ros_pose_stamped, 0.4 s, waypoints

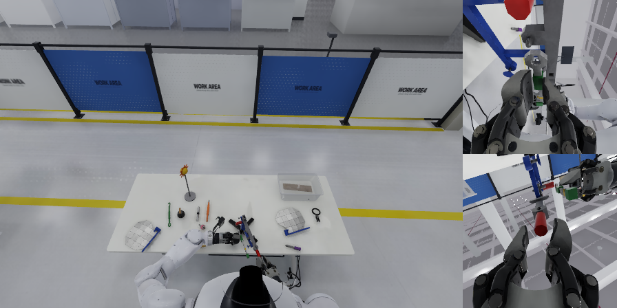R 292 -102 158, 88 41 -22, -35 90 26, 34. L 411 11 140, 11 -99 -9, -5 -10 99, 12. Camera -101 44 1323, 70 2 -71, 3 -100 0
right_pose: {position: {x: 0.2921, y: -0.1020, z: 0.1579}, orientation: {x: -0.064, y: 0.780, z: 0.217, w: 0.584}}
right_gripper: {position: 0.0338}
left_pose: {position: {x: 0.4108, y: 0.0107, z: 0.1396}, orientation: {x: 0.739, y: 0.021, z: 0.057, w: 0.671}}
left_gripper: {position: 0.0122}

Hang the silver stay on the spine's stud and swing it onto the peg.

right_pose: {position: {x: 0.2958, y: -0.0989, z: 0.1559}, orientation: {x: -0.064, y: 0.782, z: 0.215, w: 0.582}}
right_gripper: {position: 0.0058}
left_pose: {position: {x: 0.4127, y: -0.0083, z: 0.1261}, orientation: {x: 0.730, y: 0.040, z: 0.043, w: 0.681}}
left_gripper: {position: 0.0000}
